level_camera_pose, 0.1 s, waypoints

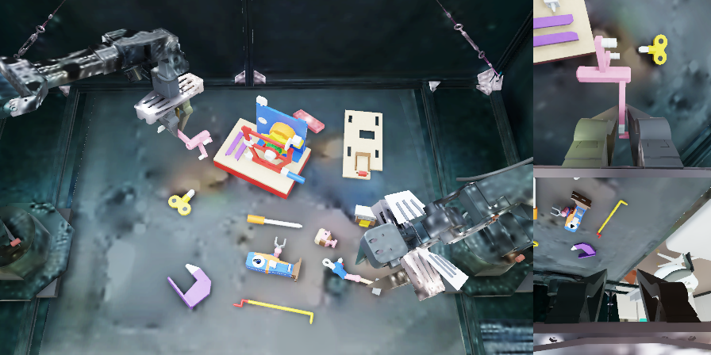R 164 732 207, -58 78 -22, 37 1 -93, 35. L -184 860 548, -4 96 -28, -61 -25 -75, 5. Camera 961, 1 89 45, 100 -1 0
R541683302442578478537501407035 L454715387496596472439475425005

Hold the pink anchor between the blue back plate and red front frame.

R541683302442578477537501407036 L461713390498597477439480423000
